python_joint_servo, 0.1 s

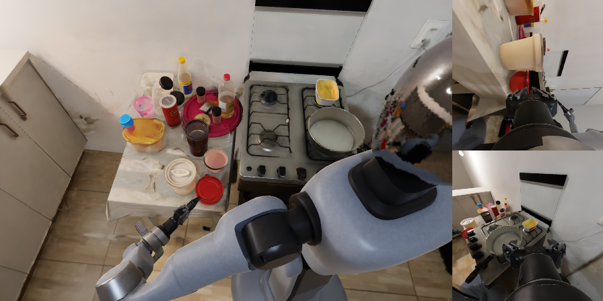R joints -142 47 111 122 54 -32 -49, 303 -458 383, 75 31 -59, 39 -92 1, 102. L joints 73 -25 24 -61 -107 22 76, 312 313 87, 50 -86 -11, -1 -13 99, 15. Camera -106 342 1113, 49 -18 -85, -33 -94 0
right.servo_j([-2.482, 0.822, 1.933, 2.125, 0.934, -0.553, -0.855])
right.gripper.move(0.102)
left.servo_j([1.267, -0.432, 0.421, -1.070, -1.866, 0.390, 1.330])
left.gripper.move(0.015)

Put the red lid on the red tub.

left.servo_j([1.287, -0.395, 0.418, -1.103, -1.886, 0.385, 1.331])
left.gripper.move(0.016)
